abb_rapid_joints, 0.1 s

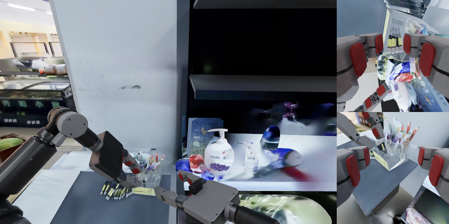R joints -84 89 -157 117 -24 -57 -151, 538 -2 145, 69 62 -38, 66 -75 -1, 106. L joints -149 -103 118 -65 -29 93 -135, 590 138 113, 29 -40 -87, 96 11 27, 46. Torso joints 179. Base. Camera 65 1 673, 91 1 -41, 1 -100 0
T_ROB_R: MoveAbsJ [-83.5,88.8,-156.8,116.5,-24.4,-56.9,-150.9], vmax, fine, tool0;
T_ROB_R: g_MoveTo 106.0;
T_ROB_L: MoveAbsJ [-149.1,-103.1,118.1,-65.4,-29.2,93.1,-134.7], vmax, fine, tool0;
T_ROB_L: g_MoveTo 46.0;
Set_torso [178.9];
Set_base [0.0,0.0,0.0];

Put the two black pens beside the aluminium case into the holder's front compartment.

T_ROB_L: MoveAbsJ [-148.0,-102.2,119.0,-73.5,-28.7,97.6,-134.6], vmax, fine, tool0;
T_ROB_L: g_MoveTo 44.8;
